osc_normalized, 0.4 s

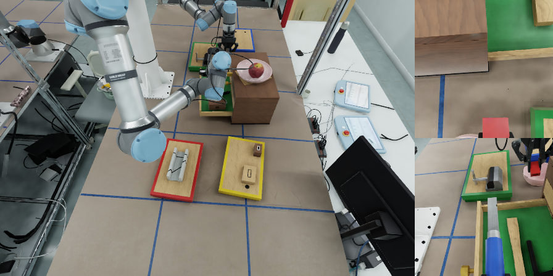R 387 -185 242, -17 62 -77, 98 7 -17, 23. L 494 170 133, 3 -12 -99, -100 0 -3, 29. Camera 415 -1131 1006, -2 57 -82, 100 5 1

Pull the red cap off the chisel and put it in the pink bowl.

[0.000, 0.000, 0.000, 0.000, 0.000, 0.000, 1.00, 0.079, 0.192, -0.081, 0.065, 0.017, -0.005, 1.00]
